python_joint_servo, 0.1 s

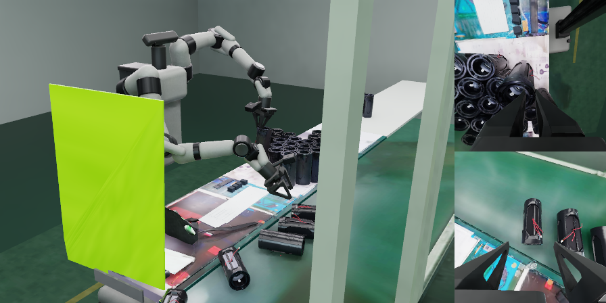R joints -24 11 -26 -90 30 52 8, 610 -29 103, 66 30 -69, 41 -91 0, 82. L joints -87 88 -93 -117 10 8 -67, 294 292 210, -7 -15 -99, -99 12 6, 16. Camera 1313 -1445 828, -53 77 -34, 82 57 0
right.servo_j([-0.412, 0.199, -0.454, -1.570, 0.527, 0.912, 0.143])
right.gripper.move(0.082)
left.servo_j([-1.525, 1.532, -1.619, -2.040, 0.170, 0.133, -1.165])
left.gripper.move(0.016)

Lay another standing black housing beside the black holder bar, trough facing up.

right.servo_j([-0.343, 0.226, -0.417, -1.706, 0.523, 1.001, 0.161])
right.gripper.move(0.083)
left.servo_j([-1.525, 1.511, -1.566, -2.015, 0.340, 0.235, -1.226])
left.gripper.move(0.000)
